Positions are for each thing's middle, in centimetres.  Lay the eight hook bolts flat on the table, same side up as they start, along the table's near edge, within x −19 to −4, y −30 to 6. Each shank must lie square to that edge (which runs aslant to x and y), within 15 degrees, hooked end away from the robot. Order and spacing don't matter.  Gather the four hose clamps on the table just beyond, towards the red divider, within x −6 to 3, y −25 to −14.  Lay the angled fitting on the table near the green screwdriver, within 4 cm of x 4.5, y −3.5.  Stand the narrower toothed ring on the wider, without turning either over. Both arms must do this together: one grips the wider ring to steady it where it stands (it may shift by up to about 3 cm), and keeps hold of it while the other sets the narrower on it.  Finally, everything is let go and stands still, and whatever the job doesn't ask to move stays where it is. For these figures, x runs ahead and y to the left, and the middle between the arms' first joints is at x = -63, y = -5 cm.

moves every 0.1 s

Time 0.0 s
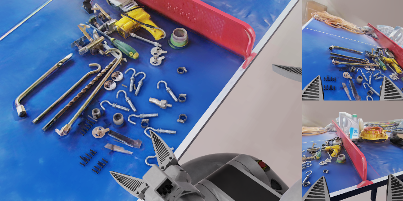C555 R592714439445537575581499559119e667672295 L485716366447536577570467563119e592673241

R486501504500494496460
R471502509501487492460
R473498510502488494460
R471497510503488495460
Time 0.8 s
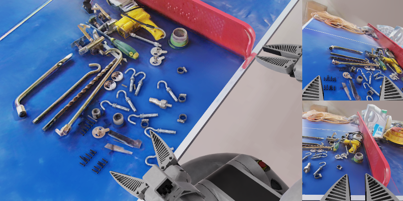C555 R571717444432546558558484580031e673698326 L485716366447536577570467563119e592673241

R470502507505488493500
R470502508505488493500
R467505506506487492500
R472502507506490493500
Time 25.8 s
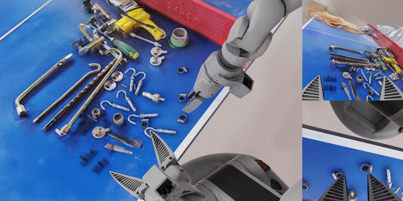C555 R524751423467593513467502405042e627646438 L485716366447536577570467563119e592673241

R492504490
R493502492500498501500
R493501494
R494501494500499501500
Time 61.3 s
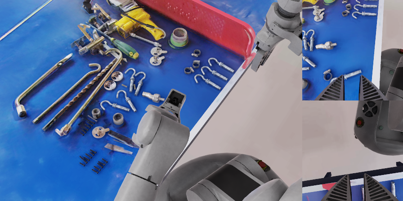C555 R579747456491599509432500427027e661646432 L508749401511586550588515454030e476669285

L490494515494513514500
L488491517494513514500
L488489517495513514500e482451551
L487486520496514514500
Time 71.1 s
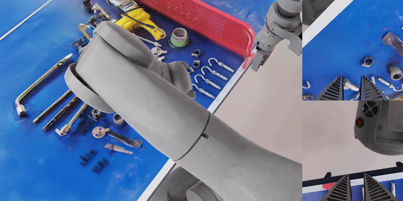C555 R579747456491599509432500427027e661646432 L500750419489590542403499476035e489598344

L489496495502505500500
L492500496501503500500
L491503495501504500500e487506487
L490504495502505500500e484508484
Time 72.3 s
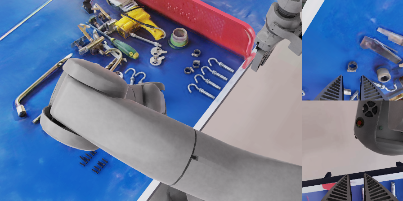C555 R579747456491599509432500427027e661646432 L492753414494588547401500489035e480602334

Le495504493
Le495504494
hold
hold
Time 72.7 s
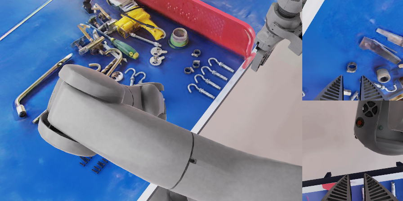C555 R579747456491599509432500427027e661646432 L492753414495588547401500489035e479604333

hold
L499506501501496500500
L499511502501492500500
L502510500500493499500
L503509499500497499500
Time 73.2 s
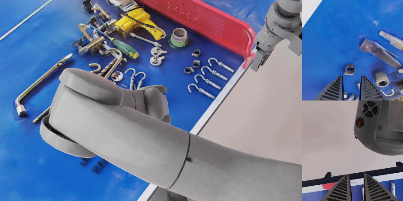C555 R579747456491599509432500427027e661646432 L491756415491588547402499482035e478607334

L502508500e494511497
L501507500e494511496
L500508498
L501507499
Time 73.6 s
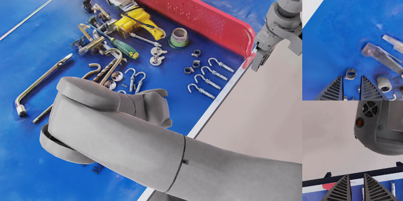C555 R579747456491599509432500427027e661646432 L491759414491588547402500481035e477610333

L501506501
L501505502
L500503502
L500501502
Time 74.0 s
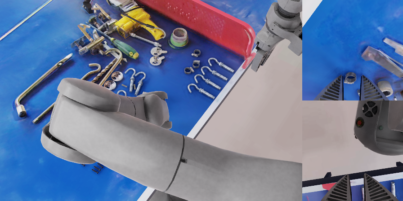C555 R579747456491599509432500427027e661646432 L491761414491588547402500481035e477612334

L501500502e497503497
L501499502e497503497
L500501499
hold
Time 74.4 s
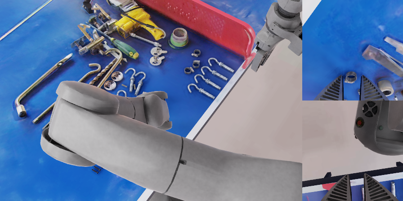C555 R579747456491599509432500427027e661646432 L491761415491588547402500481035e476612334

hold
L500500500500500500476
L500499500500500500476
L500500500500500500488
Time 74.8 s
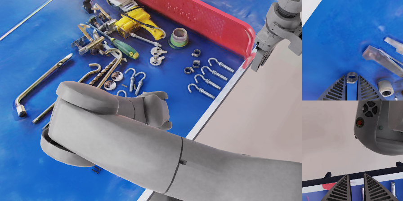C555 R579747456491599509432500427027e661646432 L491761415491588547402500481021e476612333

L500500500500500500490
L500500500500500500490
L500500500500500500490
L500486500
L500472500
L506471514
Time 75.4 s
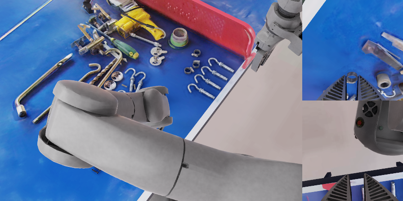C555 R579747456491599509432500427027e661646432 L492755415491588547402500482021e477609332

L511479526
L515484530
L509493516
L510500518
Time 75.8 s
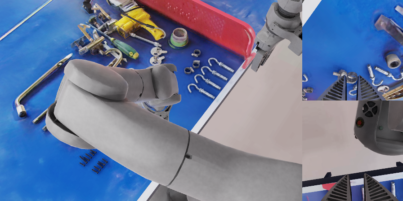C555 R579747456491599509432500427027e661646432 L496749425491587548402500481021e481605337

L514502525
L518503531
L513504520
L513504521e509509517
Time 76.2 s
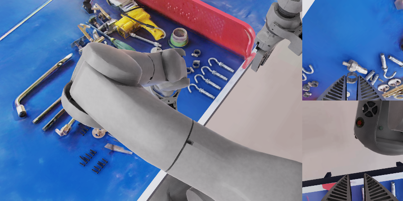C555 R579747456491599509432500427027e661646432 L502748436491587548402500481021e485607345

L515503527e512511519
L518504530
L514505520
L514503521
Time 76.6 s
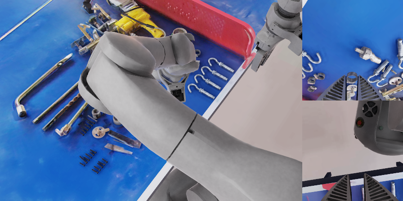C555 R579747456491599509432500427027e661646432 L507749447491587548402500481021e491611352

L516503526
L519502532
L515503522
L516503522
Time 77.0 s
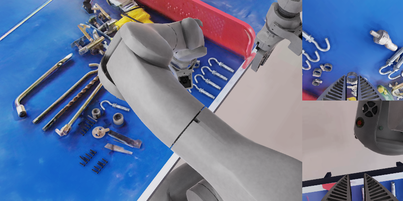C555 R579747456491599509432500427027e661646432 L512749458490587548402499481021e498614359

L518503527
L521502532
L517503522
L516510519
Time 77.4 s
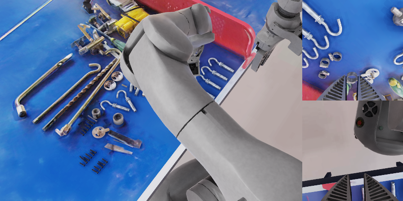C555 R579747456491599509432500427027e661646432 L517749469490587548402499481021e506618365

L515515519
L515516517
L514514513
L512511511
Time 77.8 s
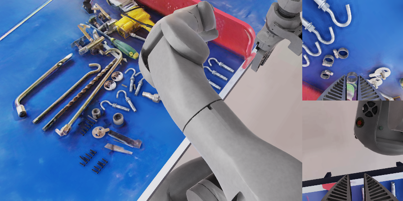C555 R579747456491599509432500427027e661646432 L521754475490587547402499481021e513625370

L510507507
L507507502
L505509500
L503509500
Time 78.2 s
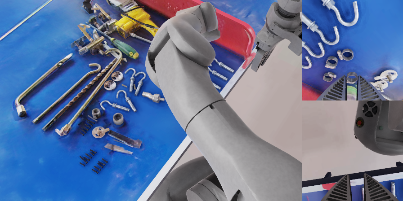C555 R579747456491599509432500427027e661646432 L523757476491588547402500481021e516628371

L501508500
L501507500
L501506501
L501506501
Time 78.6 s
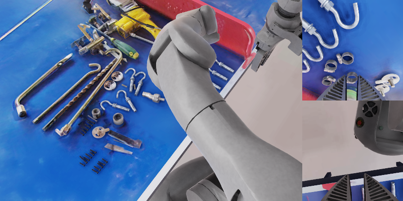C555 R579747456491599509432500427027e661646432 L523759476491588547402500481021e517629371

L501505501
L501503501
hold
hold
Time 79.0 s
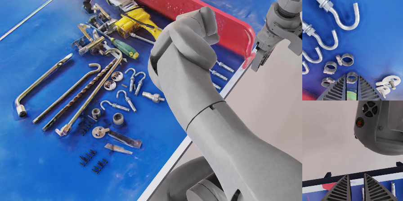C555 R579747456491599509432500427027e661646432 L523760476491588547402500481021e517630371

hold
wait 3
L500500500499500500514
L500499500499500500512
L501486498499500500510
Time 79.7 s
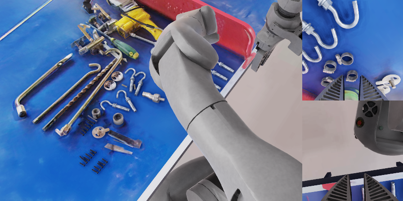C555 R579747456491599509432500427027e661646432 L523760477491588547402500481031e517629371

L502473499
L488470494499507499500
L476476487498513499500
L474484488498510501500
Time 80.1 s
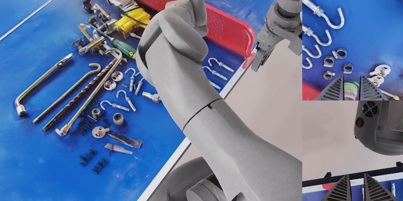C555 R579747456491599509432500427027e661646432 L519751473497589546400500493032e512621369

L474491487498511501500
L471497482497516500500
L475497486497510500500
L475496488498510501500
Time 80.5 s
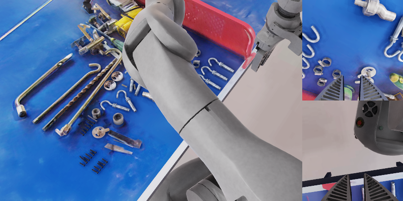C555 R579747456491599509432500427027e661646432 L511750468505590543401500511032e507618366

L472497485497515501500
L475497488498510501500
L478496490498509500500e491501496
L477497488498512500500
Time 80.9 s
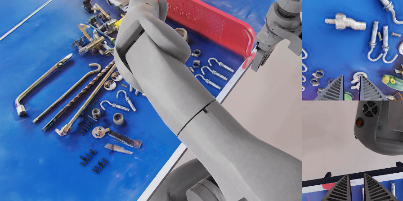C555 R579747456491599509432500427027e661646432 L502750462512592538404500529032e505618365

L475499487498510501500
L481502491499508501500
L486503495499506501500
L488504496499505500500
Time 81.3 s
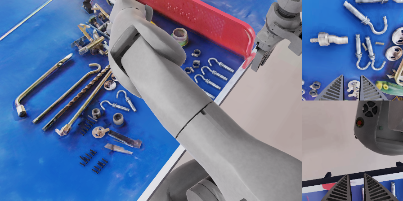C555 R579747456491599509432500427027e661646432 L496751458515593535408500540032e503620364

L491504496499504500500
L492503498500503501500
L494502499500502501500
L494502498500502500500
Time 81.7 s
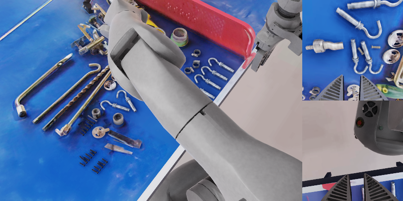C555 R579747456491599509432500427027e661646432 L493752457516593533410500544032e503622364

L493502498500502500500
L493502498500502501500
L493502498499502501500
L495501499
